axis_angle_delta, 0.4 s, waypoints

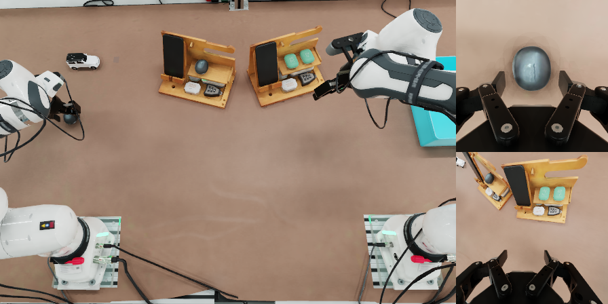R 416 -258 217, 8 32 -95, 41 -87 -26, 88. L 445 659 28, 6 1 -100, 16 -99 0, 72. Camera -48 26 1045, 32 2 -95, -1 -100 -3

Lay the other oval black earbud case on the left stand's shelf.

right position: 0.0 0.0 0.0; gripper: 8.8
left position: 0.9 0.2 -1.1; rotation: -0.44 -0.27 -0.86 0.5; gripper: 7.2
